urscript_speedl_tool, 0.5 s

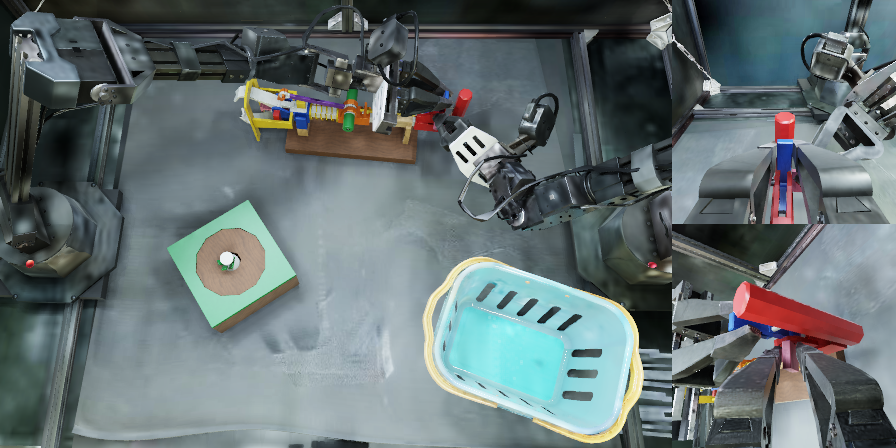R 156 750 422, -38 35 86, 57 82 -8, 9. L 154 715 443, 97 22 -11, -10 -3 -99, 10. Camera 862, -2 95 32, 100 2 0

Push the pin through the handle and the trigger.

speedl(in_tool([0.000, 0.005, 0.001, 0.35, 0.00, 0.48]), a=5) # right
rq_move(222) # right
speedl(in_tool([0.000, -0.002, -0.001, 0.00, 0.00, 0.00]), a=5) # left
rq_move(255) # left
